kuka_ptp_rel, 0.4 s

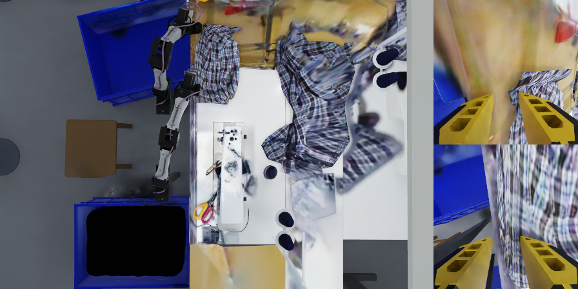R joints 74 146 126 -48 3 -13, 169 303 20, 14 34 -93, 99 -9 12, 41. L joints 73 112 64 -16 24 -23, 194 635 33, 52 26 -82, 85 -8 52, 38. Camera 301 -64 2017, 0 2 -100, 100 0 0

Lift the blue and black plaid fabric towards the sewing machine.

R: PTP_REL {A1 -0.05, A2 0.35, A3 0.67, A4 -0.61, A5 -0.15, A6 -0.02}
R: GRIP(41.1)
L: PTP_REL {A1 -0.84, A2 0.12, A3 -0.29, A4 -0.62, A5 0.10, A6 0.69}
L: GRIP(36.9)
